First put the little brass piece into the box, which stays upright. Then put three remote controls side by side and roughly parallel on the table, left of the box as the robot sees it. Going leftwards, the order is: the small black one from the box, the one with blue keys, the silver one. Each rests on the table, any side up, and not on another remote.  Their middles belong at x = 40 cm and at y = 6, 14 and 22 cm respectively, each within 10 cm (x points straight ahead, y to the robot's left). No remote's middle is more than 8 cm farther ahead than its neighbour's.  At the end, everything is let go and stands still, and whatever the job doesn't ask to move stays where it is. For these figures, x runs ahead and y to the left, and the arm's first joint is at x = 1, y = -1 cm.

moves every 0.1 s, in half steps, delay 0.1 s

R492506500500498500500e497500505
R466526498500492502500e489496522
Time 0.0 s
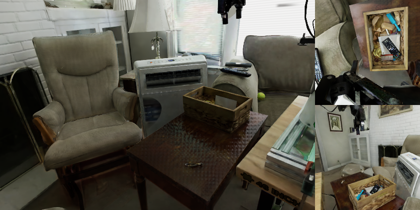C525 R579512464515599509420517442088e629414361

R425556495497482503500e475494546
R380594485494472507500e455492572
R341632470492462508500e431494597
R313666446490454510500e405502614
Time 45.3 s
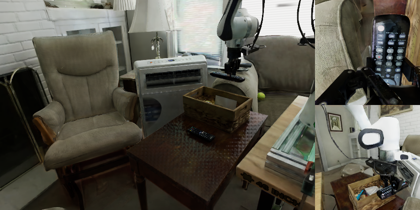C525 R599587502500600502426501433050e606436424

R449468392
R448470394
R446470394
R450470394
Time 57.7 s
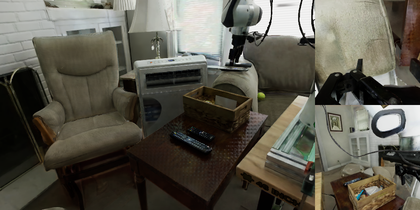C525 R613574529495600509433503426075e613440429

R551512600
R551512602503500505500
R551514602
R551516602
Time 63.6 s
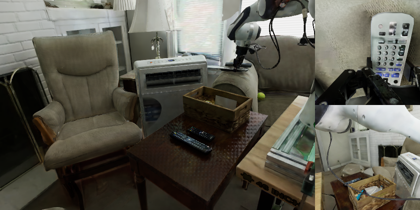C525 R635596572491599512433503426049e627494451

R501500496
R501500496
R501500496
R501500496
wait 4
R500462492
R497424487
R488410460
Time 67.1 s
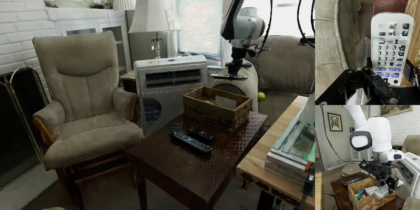C525 R598586496492599509433501426049e610433421

R453474407508506500490
R452472411508506500490
R452472413508506500490
R452472415508506500490
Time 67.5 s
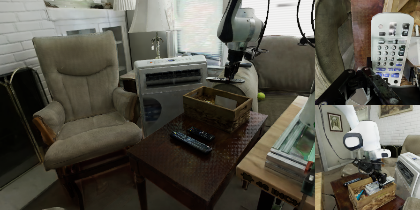C525 R589586484492599509433501426049e606430416

R452474415508506502490
R452474415508506502490
R453474418508506500490
R455474420508506500490
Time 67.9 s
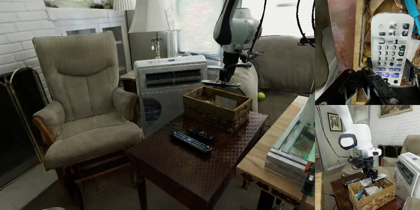C525 R579586472492599508432501426049e602428411

R455474420508506500490
R456474422508506502490
R458474425508506502490
R459476425508506502490
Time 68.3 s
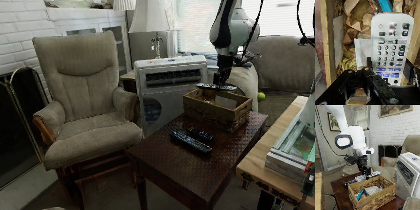C525 R569586460493599508432501426049e597426406

R458476425510506502490
R457476427510506502490
R457476427510506502490
R457476429508506502490
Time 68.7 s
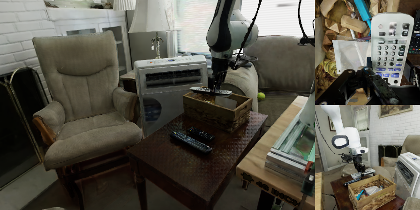C525 R559586449493599509432502427049e592425400

R457476429508506502490
R456478431508506502490
R454478430507506504490
R454478430507506504490
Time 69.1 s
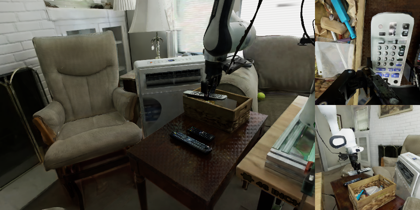C525 R551586439494599510432503427049e587425393

R456482431505506505490
R456486431505506505490
R458490433505506503490
R457496435505506503490
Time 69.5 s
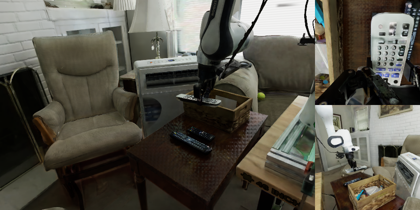C525 R540585426493599510432503427049e582425384

R455504435503506503490
R454510438504506501490
R451520446504508501490
R448528447504508501490
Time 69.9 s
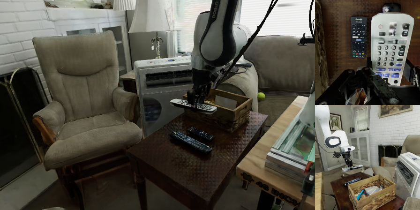C525 R532587414493599511431503427049e578427376

R448534449504506501490
R451546452504506501490
R452554456503506503490
R454560461503506503490
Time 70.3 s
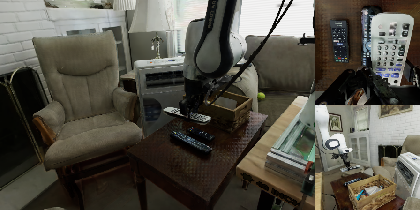C525 R525592405494599510431503428049e572431372

R457570472505506503490
R463580481507506504490
R468586489507506504490
R475592501505506505490
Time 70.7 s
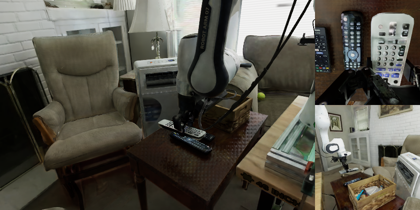C525 R519602396495599510431504428049e562439369

R480590508505506505490
R484580517505506505490
R487566520505506505490
R487552520506506508490
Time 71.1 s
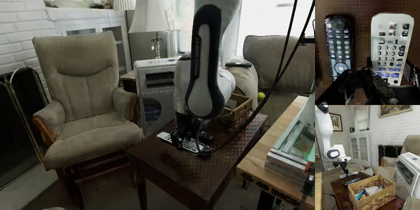C525 R517617394496599510430504429049e553452371

R490538518506504508490
R494528519505504507490
R496520520505504505490
R496514520505504505490
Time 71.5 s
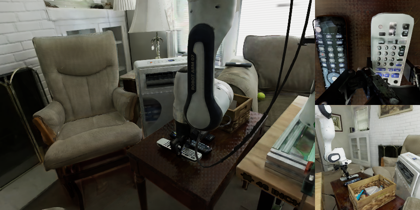C525 R517624393495599510429504429049e549458373

R495510521505502505490
R496508520505502505490
R498508518505502505490
R500510518505502505490
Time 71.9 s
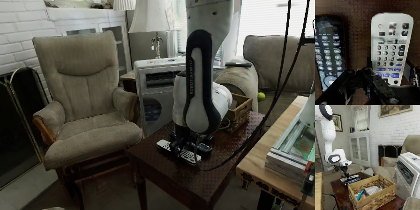C525 R516626394495599511429504429049e547461373

R500508518505502505490
R500504516503502505490
R500502516503502505490
R500498518
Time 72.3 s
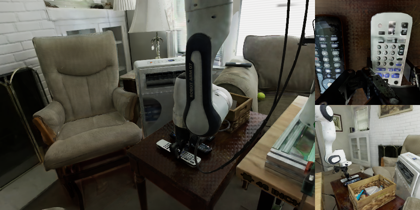C525 R516628394494599511429504430049e547462374

R502498519
R502496519
R503496515
R502494511
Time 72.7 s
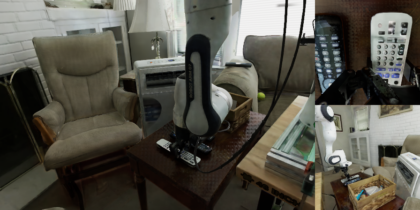C525 R516628395494599511428503431049e547463375

R501494504
R502492500
R502494498
R504494499
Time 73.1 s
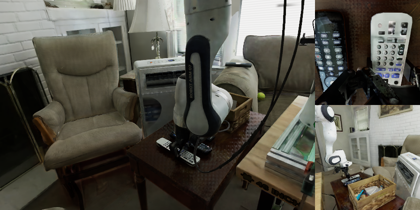C525 R515628396492599512428503431049e547463376

R504494499
R504494501
R502494500
R500494500
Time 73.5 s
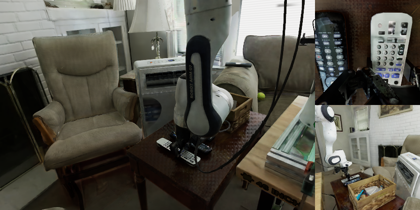C525 R516628396492599512428503430049e547463375

R500494500
R500494500
R500494500
hold
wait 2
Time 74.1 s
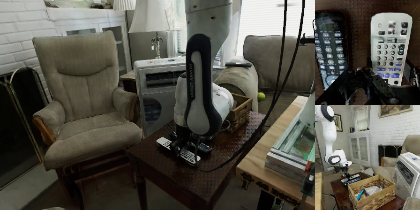C525 R516627396492599512428503430049e547462375

hold
hold
R500502500500500498519
R500502500500500498519
R500502500500500498519
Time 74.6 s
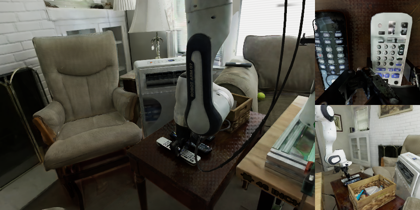C525 R516627396492599512428503430053e547462375

R500502500500500498512
hold
hold
hold
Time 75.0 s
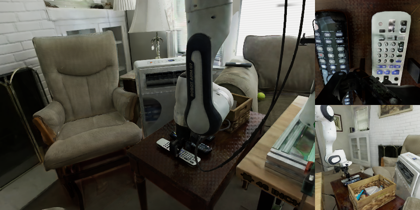C525 R516627396493599513429504430068e547462375

hold
hold
hold
hold
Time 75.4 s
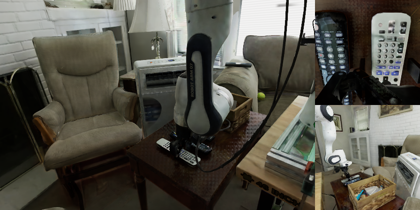C525 R516627396493599513429504430068e547461374

hold
R500482500
R500462500
R502422498495502497500
R507386495489502493500
R512358494482502490500
R514342491478500489500
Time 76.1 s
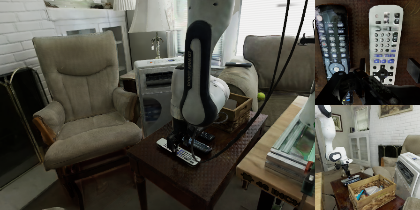C525 R514617397496600509428503430068e553452373

R518372492481498492500
R522410493487496493500
R526454494495496497500
R525484497499496496500
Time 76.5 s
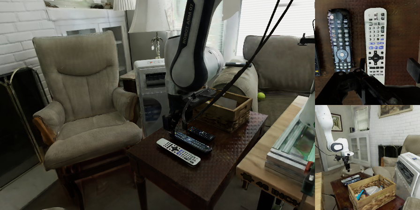C525 R513601396499600500427499431068e562439372

R521500499501494496500
R516502502502494498500
R511502505
R509500504
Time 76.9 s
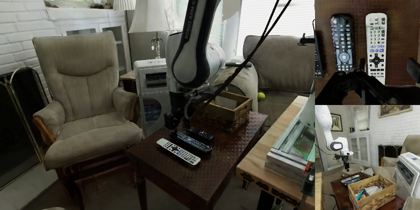C525 R515600395500600499428500431068e564437372

R507500506
R503498507
R499498506
R499498504
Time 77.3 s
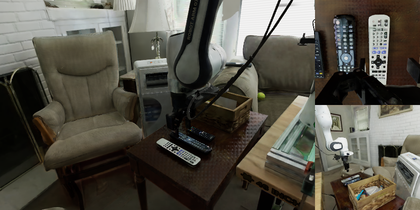C525 R516600395501600500429501430068e564437372

hold
hold
hold
hold
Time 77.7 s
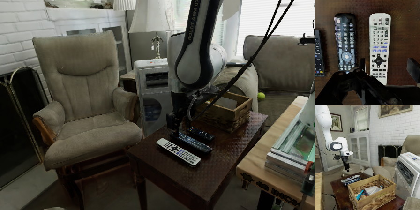C525 R516600396500600501429501430068e564437372

hold
hold
hold
hold
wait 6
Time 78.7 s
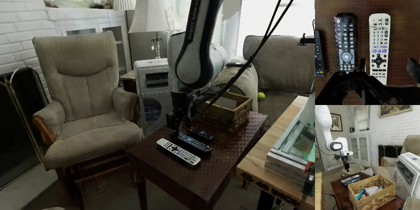C525 R516600396500600501429500430068e564437372

hold
hold
hold
hold
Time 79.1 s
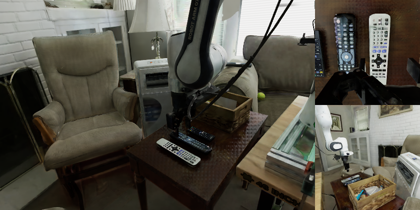C525 R516600396500600501429500430068e564437372

done
